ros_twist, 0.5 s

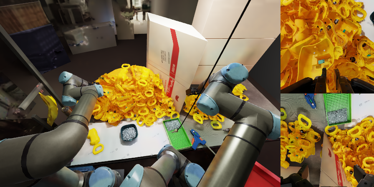R 376 -301 424, 49 -1 -87, 0 100 -1, 88. L 555 331 270, 34 -44 -83, -88 17 -45, 18. Camera -91 29 943, 69 0 -73, -2 -100 -2

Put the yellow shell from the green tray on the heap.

right_twist: {linear: {x: 0.000, y: 0.000, z: 0.000}, angular: {x: 0.00, y: 0.00, z: 0.00}}
right_gripper: {position: 0.088}
left_twist: {linear: {x: 0.011, y: 0.008, z: -0.018}, angular: {x: 0.00, y: 0.00, z: 0.02}}
left_gripper: {position: 0.000}
